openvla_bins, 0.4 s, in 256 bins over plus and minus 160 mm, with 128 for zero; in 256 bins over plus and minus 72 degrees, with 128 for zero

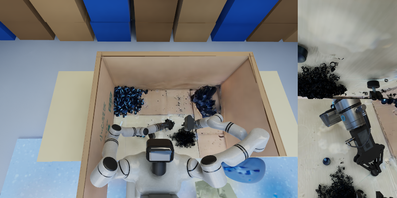R 258 217 1132, -36 30 88, 13 -92 37, 31. L 198 197 1222, 74 -6 68, -38 -86 34, 4. Camera 1237, 2 -37 -93

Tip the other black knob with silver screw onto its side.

128 128 128 128 128 128 132 127 119 104 140 128 138 0
